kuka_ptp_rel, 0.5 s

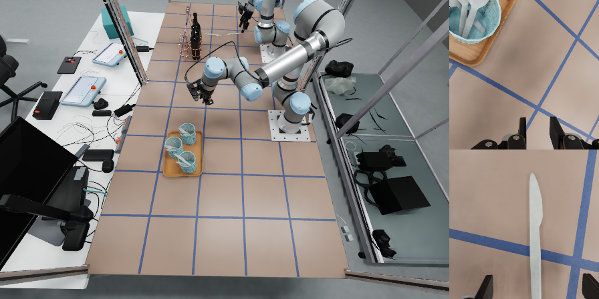R joints 10 -85 141 -145 -68 -94, 285 -686 30, 34 7 -94, 23 -97 0, 88. L joints -63 -90 -109 -66 68 -8, 547 386 238, 22 -31 -93, 51 -77 38, 27. Camera 449 1137 1026, -3 -49 -87, -100 -1 4

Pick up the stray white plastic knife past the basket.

R: PTP_REL {A1 0.08, A2 0.62, A3 0.02, A4 -0.52, A5 -0.09, A6 0.08}
R: GRIP(47.6)
L: GRIP(26.6)
